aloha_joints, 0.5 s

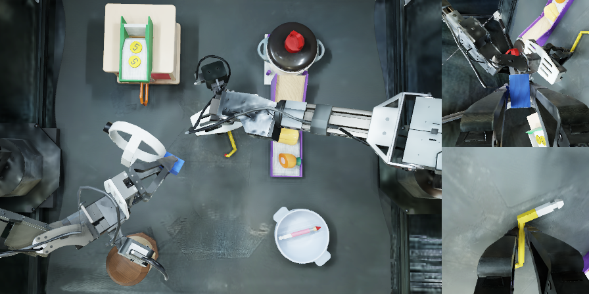R joints -14 31 -1 0 60 58, 106 -16 15, 0 0 -100, 32 -95 0, 4. L joints -26 -16 42 79 52 -19, 6 85 246, 49 -78 -38, -26 28 -92, 22. Camera -3 1 854, 6 -1 -100, 0 -100 1
[-0.452, -0.282, 0.731, 1.381, 0.914, -0.339, 0.36, -0.251, 0.534, -0.022, -0.001, 1.039, 1.012, 0.07]

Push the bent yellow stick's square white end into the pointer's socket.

[-0.437, -0.275, 0.715, 1.399, 0.889, -0.289, 0.00, -0.253, 0.372, -0.134, -0.008, 1.269, 0.884, 0.00]
